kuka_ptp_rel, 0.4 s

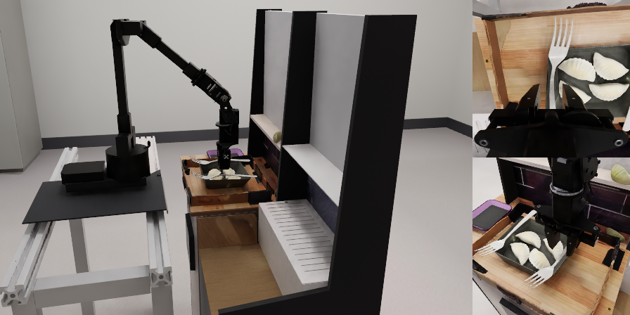R joints -9 0 41 0 50 -5, 232 -39 74, -2 -1 -100, 8 100 -1, 26. Camera 45 -1062 451, 20 92 -33, 98 -21 0

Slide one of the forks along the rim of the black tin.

PTP_REL {A1 0.20, A2 2.67, A3 1.97, A4 -0.21, A5 -3.50, A6 -0.10}
GRIP(26.1)
